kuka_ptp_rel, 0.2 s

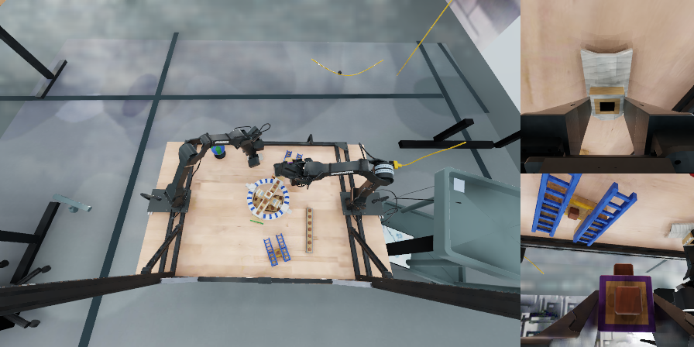R joints -9 95 64 -33 45 -123, 183 -114 154, 74 19 -64, -23 97 2, 31. L joints 39 127 91 -35 8 23, 283 60 26, 9 -33 -94, 97 24 1, 31. Camera -290 22 1046, 41 1 -91, 2 -100 0

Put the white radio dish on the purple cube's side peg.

R: PTP_REL {A1 -0.12, A2 0.77, A3 0.19, A4 -0.21, A5 0.45, A6 -0.64}
R: GRIP(0.0)
L: PTP_REL {A1 -0.06, A2 0.22, A3 0.01, A4 0.23, A5 -0.02, A6 -0.06}
L: GRIP(0.0)
